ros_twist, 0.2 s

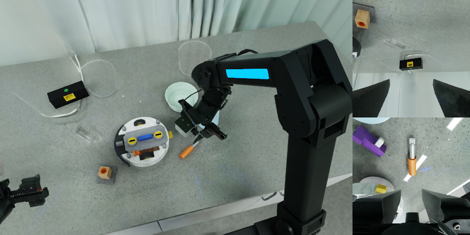R 310 -116 96, -23 42 -88, -88 -47 1, 35. L 248 301 214, 71 -7 -70, 10 100 0, 64. Camera 28 15 713, 50 -15 -85, -26 -96 1

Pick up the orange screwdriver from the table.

right_twist: {linear: {x: -0.002, y: -0.006, z: -0.162}, angular: {x: 0.00, y: 0.01, z: 0.02}}
right_gripper: {position: 0.036}
left_twist: {linear: {x: 0.000, y: 0.000, z: 0.000}, angular: {x: 0.00, y: 0.00, z: 0.00}}
left_gripper: {position: 0.064}
